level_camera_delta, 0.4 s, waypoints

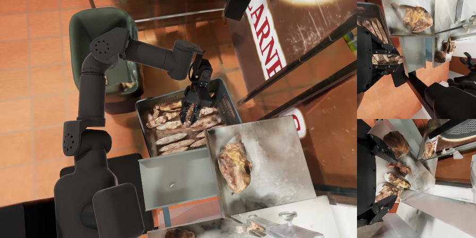R 160 1000 -480, 69 58 43, 53 -1 -85, 108. L 124 984 243, -17 76 -63, -98 -18 4, 29. Camera 1148, 9 96 25, 100 -9 0

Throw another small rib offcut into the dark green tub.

L506496510499498500494
